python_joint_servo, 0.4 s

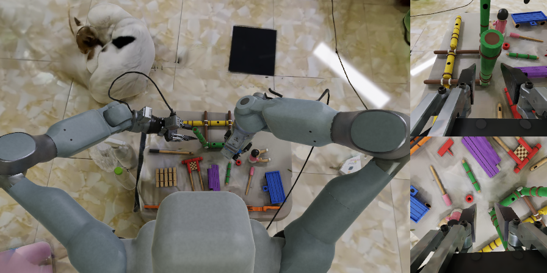R joints 73 62 -115 116 35 2 -48, 362 -108 167, -3 10 -99, 58 81 7, 26. L joints -38 -40 103 -95 -70 -12 38, 439 26 139, 0 -85 -53, -100 0 0, 33. Camera -4 -2 1285, 35 -1 -94, -1 -100 0
right.servo_j([1.277, 1.090, -2.004, 2.017, 0.612, 0.027, -0.837])
right.gripper.move(0.026)
left.servo_j([-0.662, -0.695, 1.803, -1.662, -1.226, -0.208, 0.668])
left.gripper.move(0.033)

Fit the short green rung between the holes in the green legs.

right.servo_j([1.032, 1.228, -2.021, 2.071, 0.229, -0.007, -0.689])
right.gripper.move(0.025)
left.servo_j([-0.656, -0.701, 1.800, -1.661, -1.226, -0.209, 0.664])
left.gripper.move(0.034)
